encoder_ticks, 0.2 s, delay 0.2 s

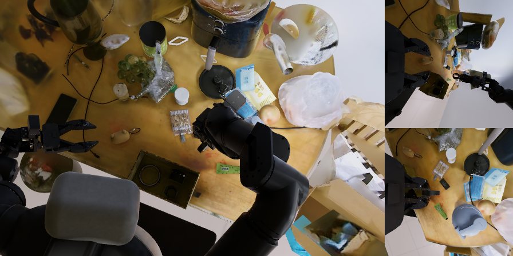R joints -121 -18 149 -105 162 2 -38, 416 -122 145, 0 0 -100, -40 -92 0, 17. L joints 36 25 21 -114 17 9 -62, 305 233 127, 50 -78 -37, -80 -58 14, 49. Camera 131 -184 1410, 24 9 -97, 37 -93 0
667,1840,3739,858,3893,2072,1620,17,2455,2332,2286,746,2238,2150,1344,49

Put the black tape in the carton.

645,1842,3732,814,3894,2054,1621,0,2455,2332,2286,746,2238,2150,1344,50
